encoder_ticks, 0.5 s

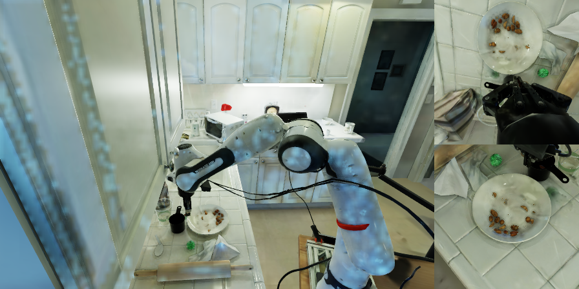R joints -7 26 -4 -104 4 130 -44, 639 -119 97, 1 0 -100, -51 86 0, 7. Camera 286 568 792, 27 -87 -41, -96 -29 0
1972,2343,1998,869,2094,3526,1546,7

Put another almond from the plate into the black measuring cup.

2028,2431,1956,1010,2124,3464,1866,0
